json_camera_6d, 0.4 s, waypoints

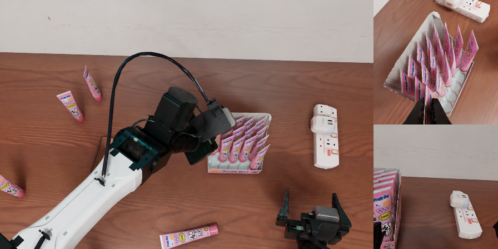R 272 161 680, 16 -86 49, 98 7 -20, 96. L 61 19 707, 64 -5 77, 43 85 -31, 5. Camera 878, 0 -44 -90
{"right": {"position": [0.272, 0.161, 0.680], "rotation": [-0.141, -0.513, -0.846, 0.977, 0.067, -0.204], "gripper": 0.096}, "left": {"position": [0.061, 0.019, 0.707], "rotation": [0.638, -0.529, -0.560, 0.433, 0.848, -0.307], "gripper": 0.005}}

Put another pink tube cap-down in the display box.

{"right": {"position": [0.272, 0.161, 0.680], "rotation": [-0.141, -0.512, -0.847, 0.977, 0.066, -0.203], "gripper": 0.096}, "left": {"position": [0.065, 0.022, 0.722], "rotation": [0.639, -0.537, -0.551, 0.440, 0.843, -0.310], "gripper": 0.000}}
